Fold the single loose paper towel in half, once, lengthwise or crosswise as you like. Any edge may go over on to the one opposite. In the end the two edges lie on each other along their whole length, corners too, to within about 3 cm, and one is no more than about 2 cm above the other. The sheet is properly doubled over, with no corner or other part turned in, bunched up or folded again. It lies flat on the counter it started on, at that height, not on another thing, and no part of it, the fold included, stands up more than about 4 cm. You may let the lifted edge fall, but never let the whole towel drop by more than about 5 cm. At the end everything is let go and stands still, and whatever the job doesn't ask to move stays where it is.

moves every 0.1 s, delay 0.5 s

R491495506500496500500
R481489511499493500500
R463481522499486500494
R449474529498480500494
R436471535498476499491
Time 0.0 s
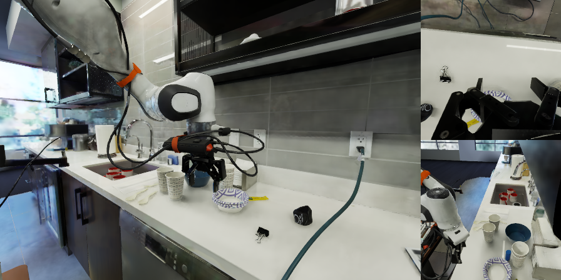C505 R494555376503600509414498552084e404443303

R429470538498473499500
R425475539498472499492
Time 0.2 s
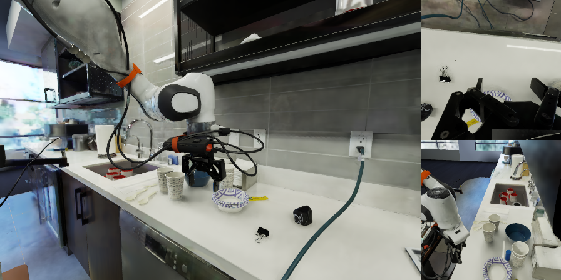C505 R493555377503600509414498550084e404443303

R424479539498471499500
R425485540498471499493
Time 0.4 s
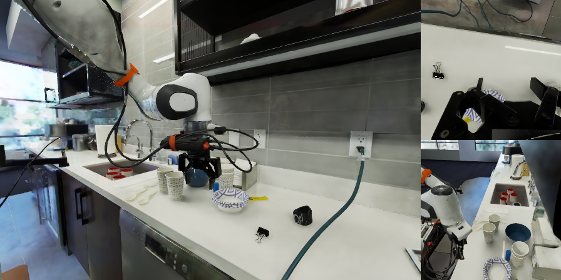C505 R487553382502600509410498543078e402443302

R426489541498471500500
R427493543498472500491
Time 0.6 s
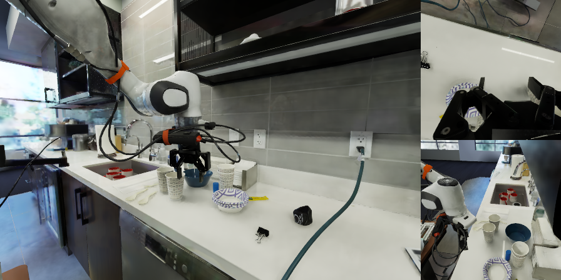C505 R477549390501600508405499532073e400443301

R427495546498472501495
R428500549497472501492
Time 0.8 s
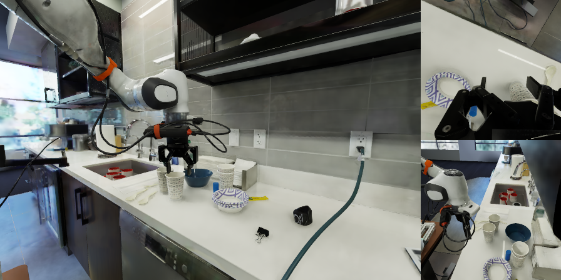C505 R465546397501600507402500518068e398443299

R429505551496472502500
R430511553496471502492
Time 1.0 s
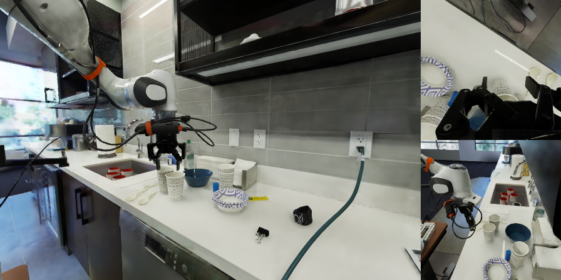C505 R454545403502600506400502503064e397443299

R431515554496471502495
R433520556496471502492
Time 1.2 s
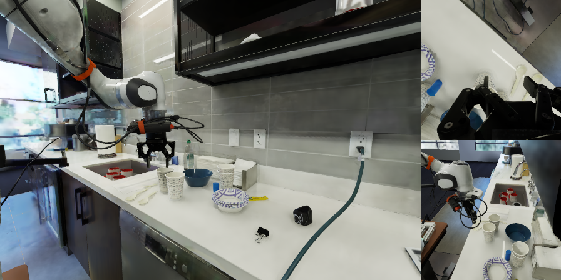C505 R443544410502600506401503489059e397443300

R434523557496472501500
R436530559497472501492
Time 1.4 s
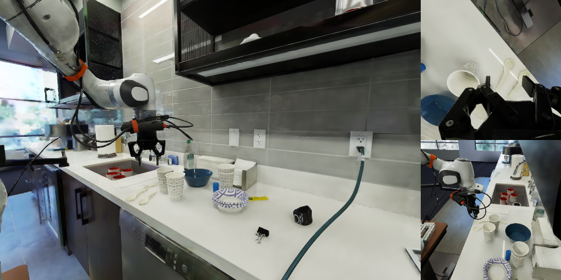C505 R431544417502600506403503475055e397443303

R439535560497471500500
R445540559498474500494
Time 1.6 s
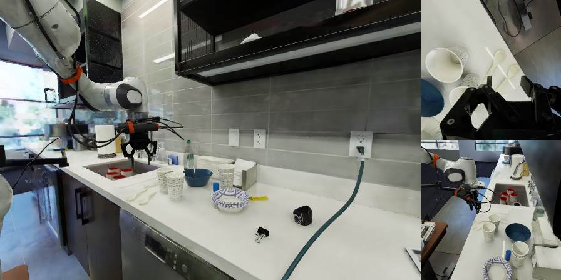C505 R421547424501600504408503461050e398443309

R449544557499477500500
R459542551499485500500
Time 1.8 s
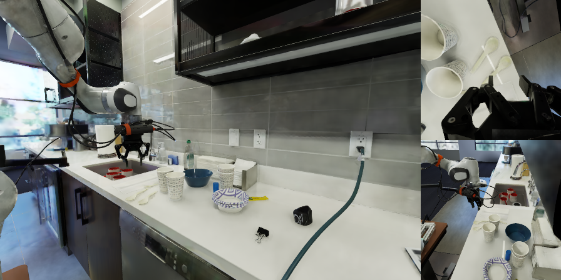C505 R410550430500600502414501449045e399443316

R466540545500491500500
R476531537500496500500
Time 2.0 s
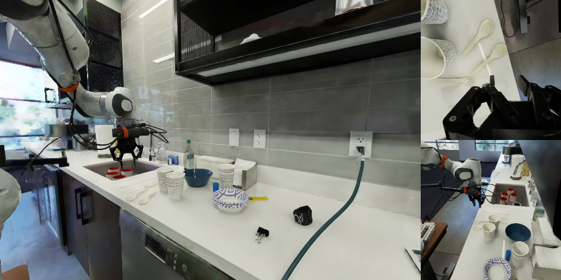C505 R400554437500600501422500437041e400445325

R483524530
R490513522
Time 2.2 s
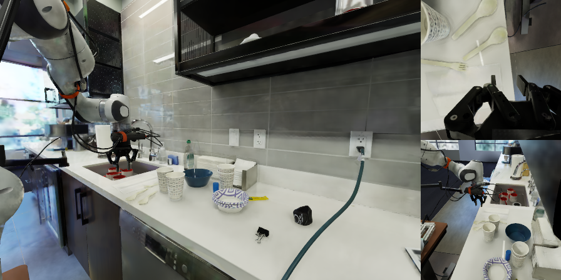C505 R391560444500600499430499429038e401448334

R495505516
R498500512
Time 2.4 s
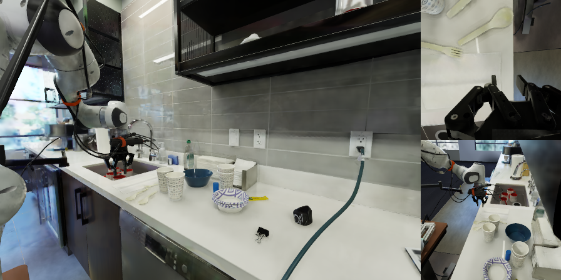C505 R385567449500600498435499424038e401451342

R500497510
R499498507
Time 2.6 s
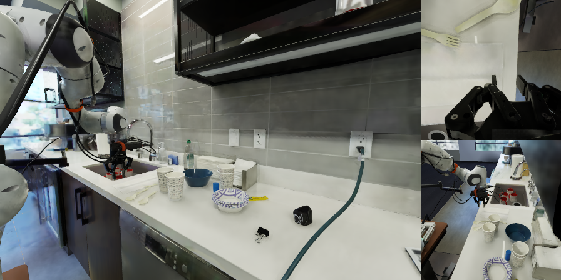C505 R382572453499600498436498423038e402454347

R499500504
R499501501
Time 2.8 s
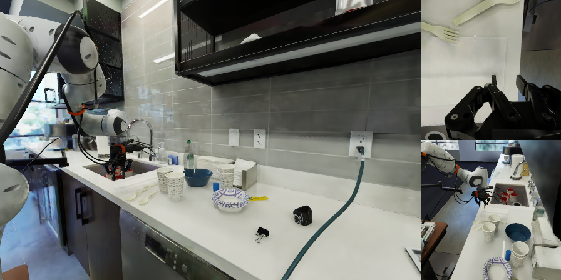C505 R381574454499600497436497423038e402456350

hold
hold
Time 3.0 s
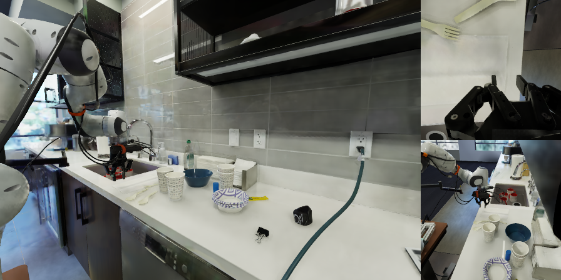C505 R381573456500600498436498423038e402456350

hold
hold
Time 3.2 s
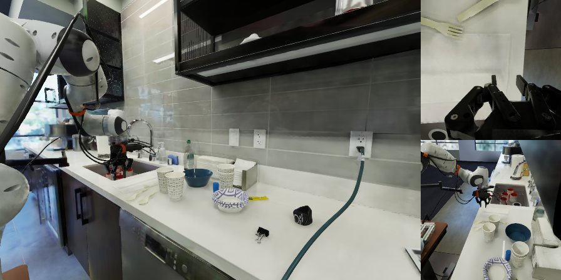C505 R381572457500600499436499423038e402456351

hold
R494505501
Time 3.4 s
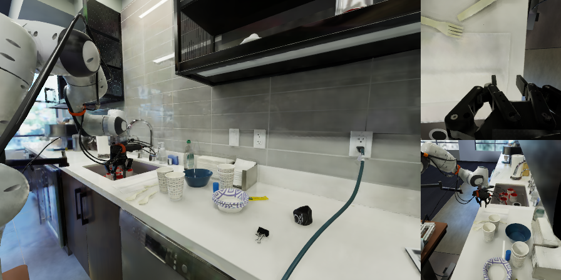C505 R381573457500600499436499424038e402456351

R487511502
R485519502
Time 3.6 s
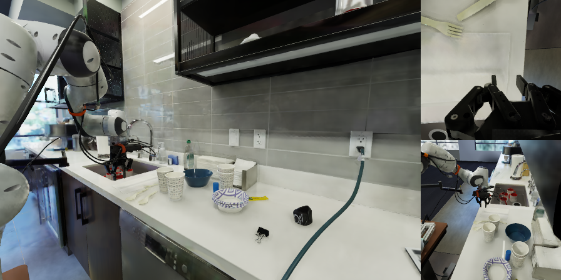C505 R381573457500600499436499424038e402457351

R486526502
R492527501
R497525501
R500519501
R502513501
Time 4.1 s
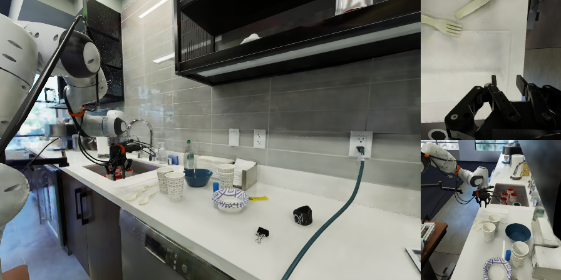C505 R379575457500600499436499423038e401457352

R502507500
R503503500
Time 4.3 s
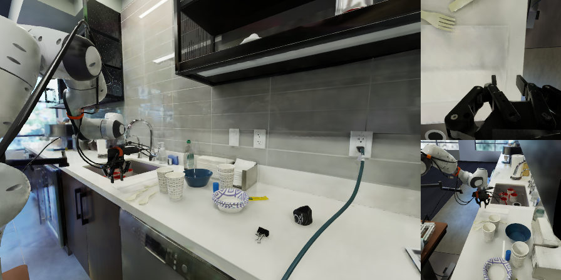C505 R377579457500600499436499423038e401459354

R503501500
R503500500
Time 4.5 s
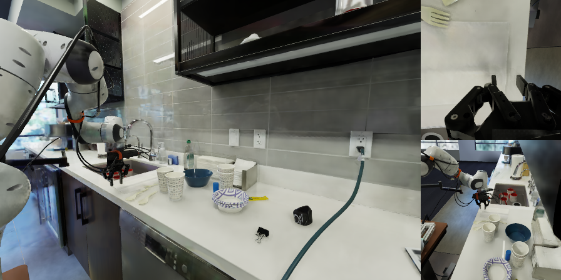C505 R376582457500600499436499423038e401460356

R503500500
R503500500
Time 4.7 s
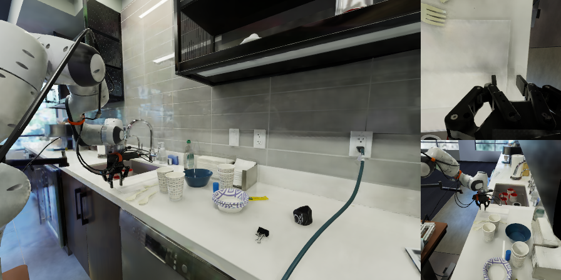C505 R376584457499600499436499423038e401461356

R503500500
hold
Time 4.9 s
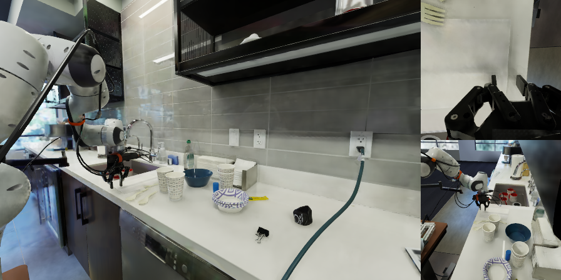C505 R376584458499600499436499423038e401461357

hold
hold
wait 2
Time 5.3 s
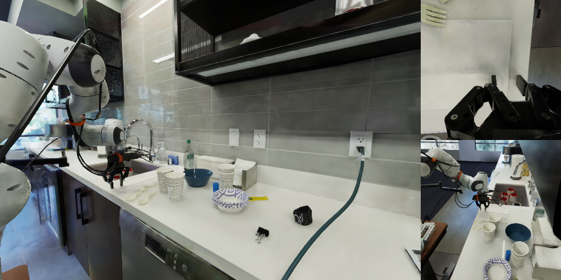C505 R377584458500600499435499424038e401461357

hold
hold
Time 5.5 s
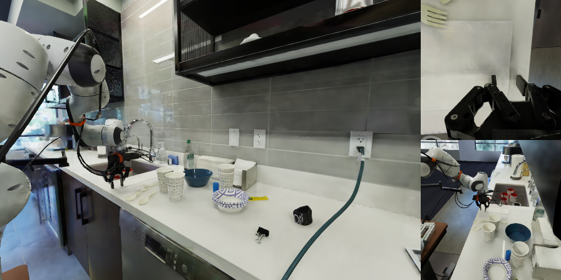C505 R377584458500600499435499424038e401461357

R500499499500500500462
R500499499500500500462
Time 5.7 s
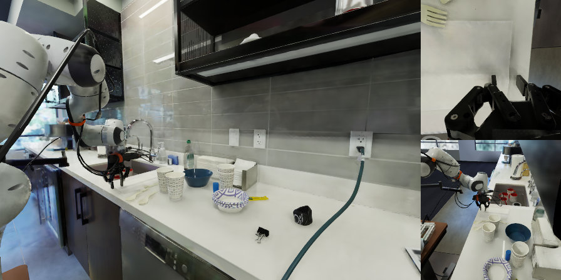C505 R377584458500600499436499424038e401461357

R500499499500500500466
R500499498500500500475
R498496500500500500484
R495492502500500500492
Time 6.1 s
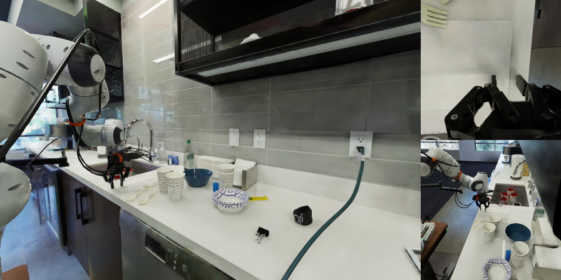C505 R377584458500600499436499424035e401461357

R492483507500500500492
R490474511500500500492
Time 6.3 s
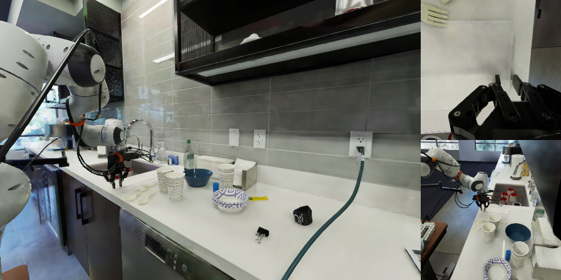C505 R377584458500600499436499424016e401461357

R494463514
R499455515
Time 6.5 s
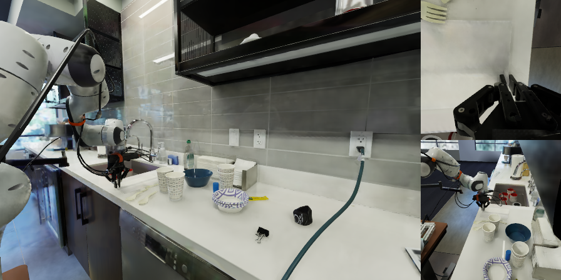C505 R377584458500600499436499424008e401461357

R505457514
R508462513
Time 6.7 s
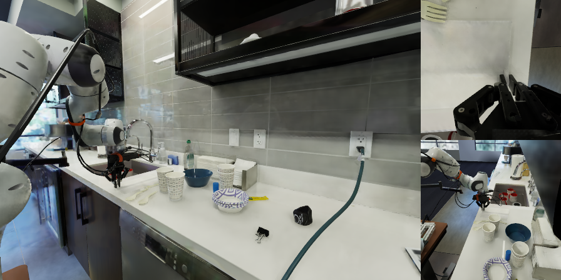C505 R376583459500600500436500423008e401461357

R505476506497500501492
R503488501497500502492
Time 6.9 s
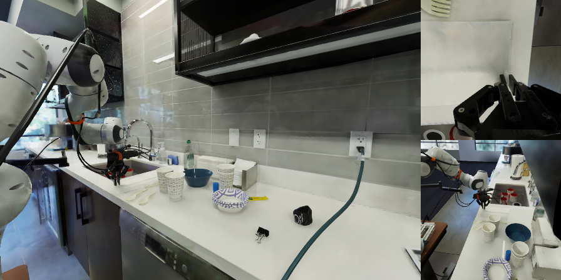C505 R375579461500600501436501423008e400461356

R501496498496499502492
R500499496496499502492
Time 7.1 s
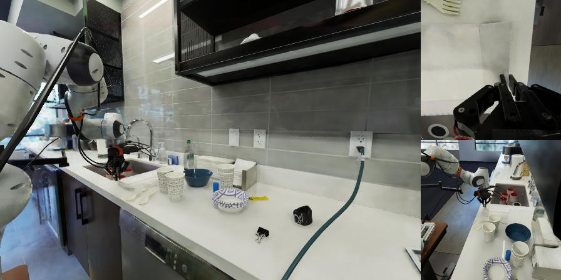C505 R376573464501600502436502423008e400460356

R500499496497499502492
R500499497497499502492
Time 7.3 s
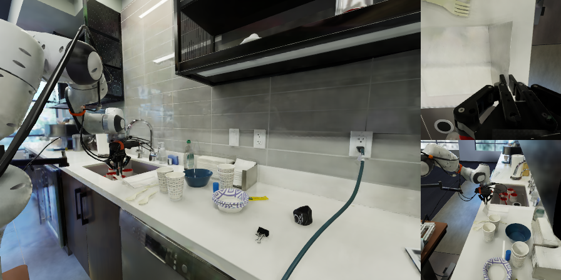C505 R377568467502600502435503424008e400460355

R499499498497499503492
R499499499498499502492
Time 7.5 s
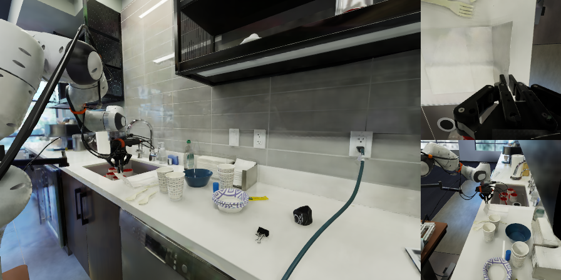C505 R377567467502600502435503424008e400460355

R498500500
R497501501
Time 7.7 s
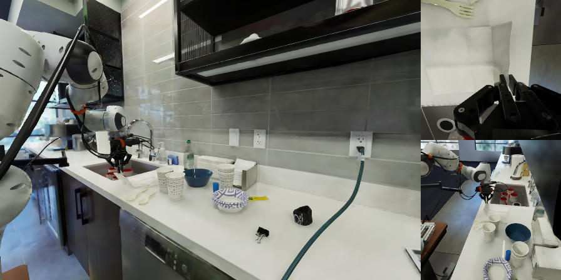C505 R377567467502600501435502424008e400460355

R497502500
R498502501
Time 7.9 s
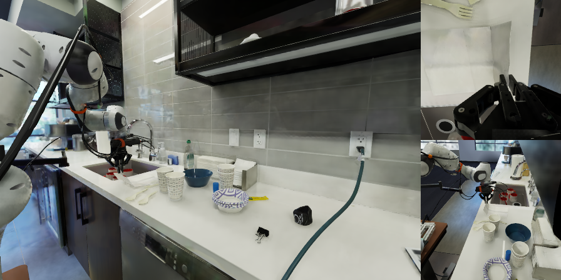C505 R378567466501600500435501424008e400460355

hold
hold
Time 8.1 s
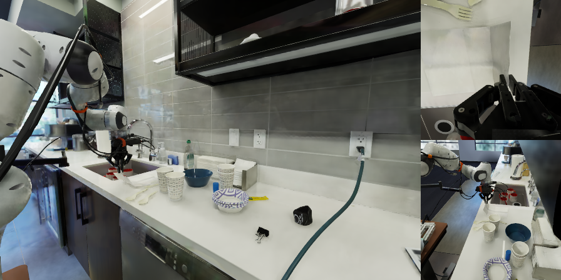C505 R378566466501600499435500424008e401460355

hold
hold
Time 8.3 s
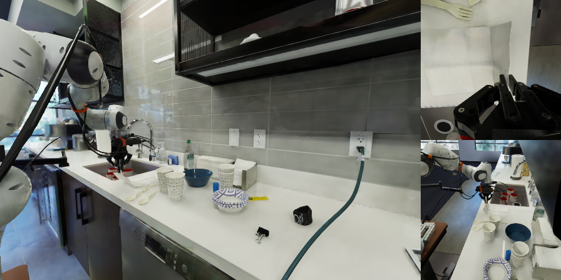C505 R377566466500600499436500423008e401460355

hold
hold
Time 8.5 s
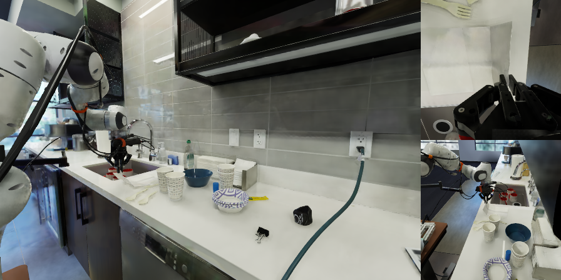C505 R377567466500600499436499423008e401460356

R505492506
R510484513502500500492
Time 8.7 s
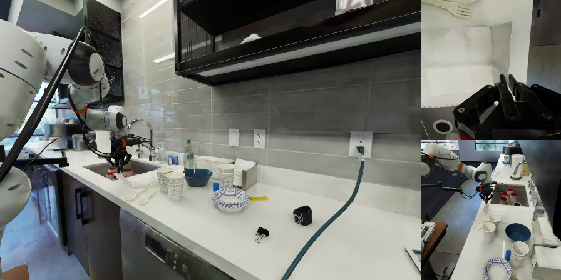C505 R377567466500600499436499423008e401460356

R521475526503500500492
R530470537505500500492
R539475549505500500492
R545482556505500499492
R547497561505499499492
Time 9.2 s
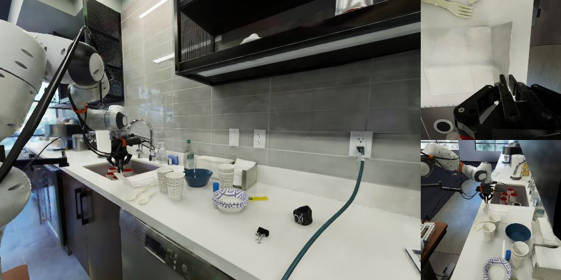C505 R378565467500600500436500424008e401460356

R547509565505499499492
R544524563506499498492
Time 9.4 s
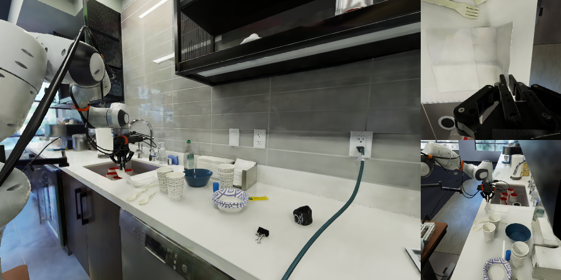C505 R381560471500600502435501424008e402461356

R542534561506499497492
R535542553506499497492
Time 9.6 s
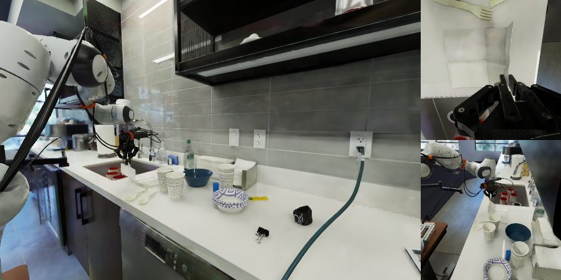C505 R388556478499600505435503424008e404463359

R529545549506499497492
R521544540506499497492
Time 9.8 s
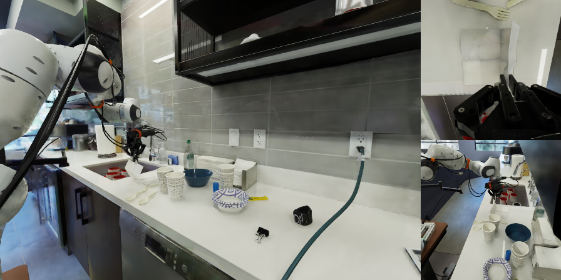C505 R395555486498600508435505424008e406467363

R516542533506499496492
R510536525506499496492
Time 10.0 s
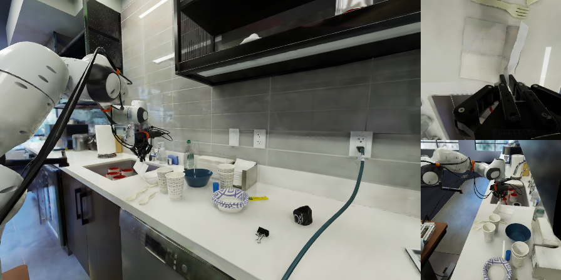C505 R402559493498600510435506424008e408473368

R507531519504499496492
R504527513503499496492
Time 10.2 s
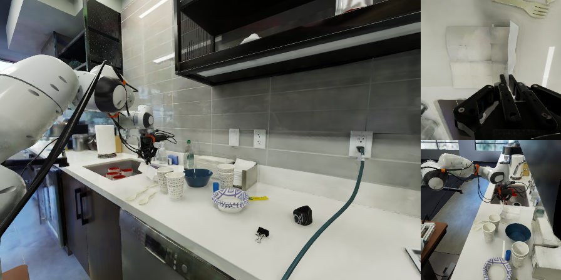C505 R406566499498599511435507425008e409480373

R503521511503499496492
R503511510503498496492
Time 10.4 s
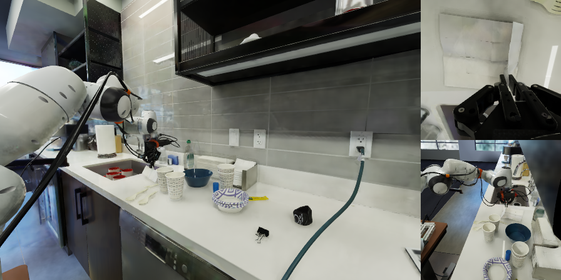C505 R409572503498599513435508425008e410485376

R503506509503498496492
R502503508503498496492
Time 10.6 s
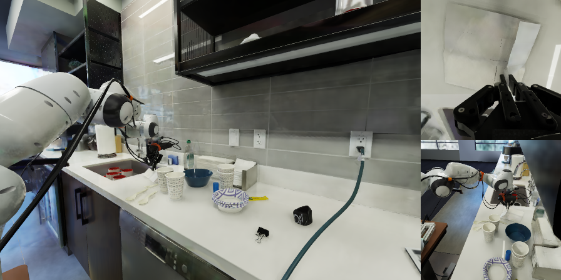C505 R410577505498599514434509425008e411488378

R502503507503499496492
R502503507503499496492
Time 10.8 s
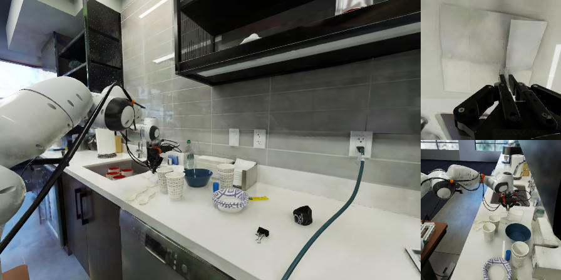C505 R410580505497599514434509425008e411490379

R502503507503499496492
R502503506503499496492
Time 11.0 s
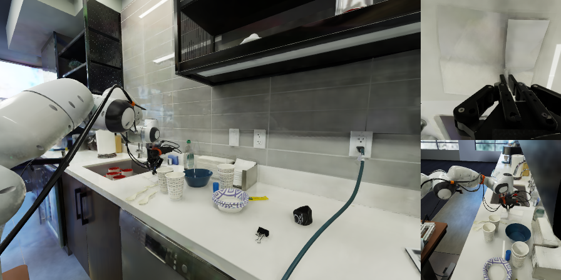C505 R410581506497599514434509425008e411491379

R501502504502499497492
R500502501
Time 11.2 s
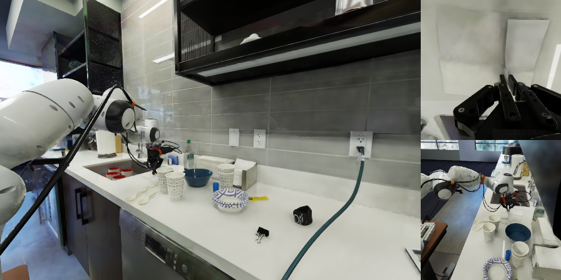C505 R410581506497599514434509425008e411491379

hold
hold
